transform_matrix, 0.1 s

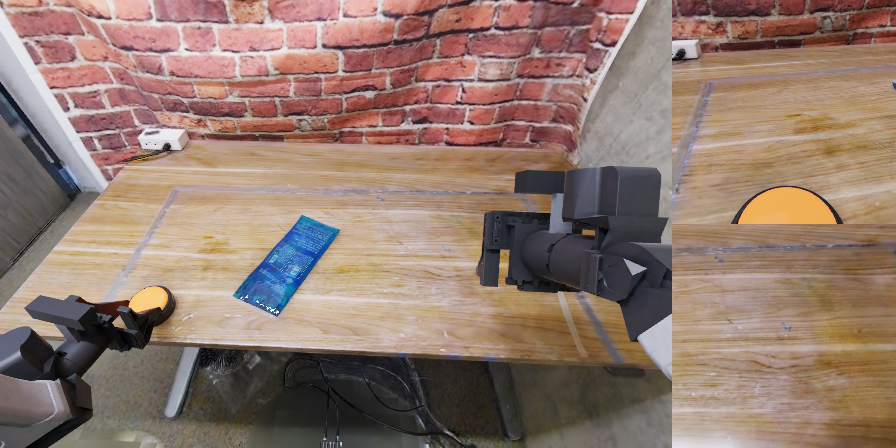R 336 -256 212, 72 -1 -69, -3 -100 -1, 74. L 350 399 38, 97 -17 -17, -18 -98 -2, 67. Camera 51 -4 616, 69 2 -73, 3 -100 0
right matrix: 0.693 -0.026 0.721 0.336 -0.023 -1.000 -0.013 -0.256 0.721 -0.008 -0.693 0.212; gripper: 0.074
left matrix: 0.164 -0.175 0.971 0.350 -0.048 -0.984 -0.170 0.399 0.985 -0.018 -0.170 0.038; gripper: 0.067

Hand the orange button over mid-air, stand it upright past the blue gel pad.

right matrix: 0.693 -0.026 0.720 0.336 -0.023 -1.000 -0.013 -0.256 0.720 -0.008 -0.694 0.212
left matrix: 0.181 -0.177 0.967 0.347 -0.027 -0.984 -0.175 0.396 0.983 0.005 -0.183 0.033; gripper: 0.026
